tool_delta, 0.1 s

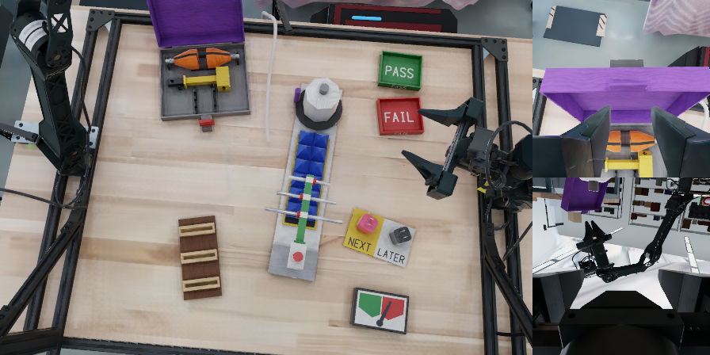R 276 771 292, -92 -3 40, -40 8 -91, 80. L -149 732 616, -3 91 41, 100 0 8, 33. Camera 964, 0 97 26, 100 0 0

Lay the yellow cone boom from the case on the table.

R500500500 L495501503499499506499
